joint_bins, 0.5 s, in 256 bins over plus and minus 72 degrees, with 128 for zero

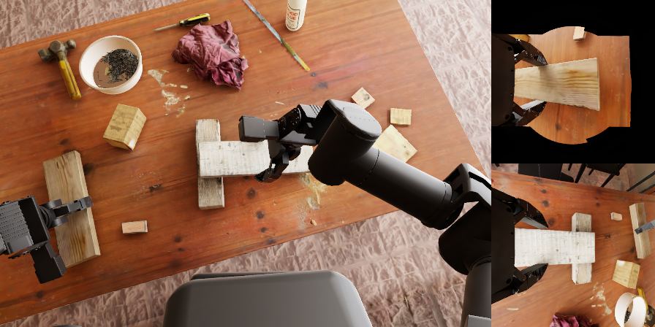R joints -45 -32 62 -107 1 54 63, 410 13 36, -5 47 -88, 100 9 -1, 90. L joints 44 59 36 -117 -73 -54 -47, 283 474 26, 32 12 -94, -34 94 0, 86. Camera 146 -5 855, 29 5 -96, 1 -100 -5

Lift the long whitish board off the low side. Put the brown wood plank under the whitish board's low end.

110 159 143 139 135 158 131 114 129 133 137 115 154 130 104 106
